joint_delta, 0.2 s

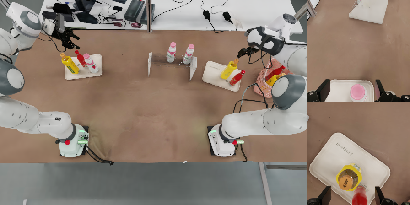R joints 3 -11 -19 -135 2 131 -33, 494 -652 272, 16 6 -99, 28 -96 -1, 72. L joints 0 -5 6 -124 -40 116 106, 543 460 320, 12 -59 -80, -98 -19 0, 75. Camera -201 -21 1158, 36 -2 -93, 0 -100 2

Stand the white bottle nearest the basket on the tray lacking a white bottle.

R538554562554479471612499 L500500500500500500500501
